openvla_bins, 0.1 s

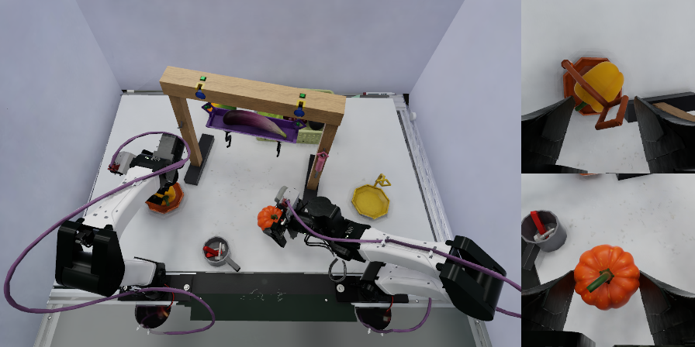R 34 131 902, -83 -18 53, 46 -75 47, 81. L -313 28 947, -58 6 82, 27 -93 25, 80. Camera 944, 1 -51 -86

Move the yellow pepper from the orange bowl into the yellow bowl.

128 128 128 128 128 128 111 127 132 131 129 126 142 222
